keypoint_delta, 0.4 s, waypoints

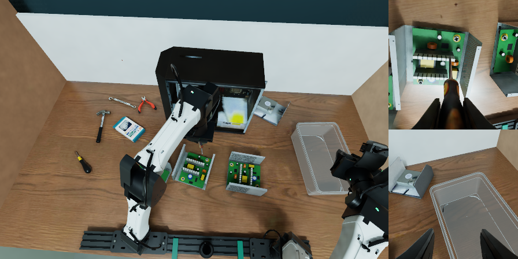R 471 584 241, 28 47 84, 94 5 -34, 39. L 21 658 328, 10 100 -1, 98 -10 -19, 19. Camera 870, 0 87 50, 100 0 0

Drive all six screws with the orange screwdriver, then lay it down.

R500500500495500502504500499 L530547507474503502511498491
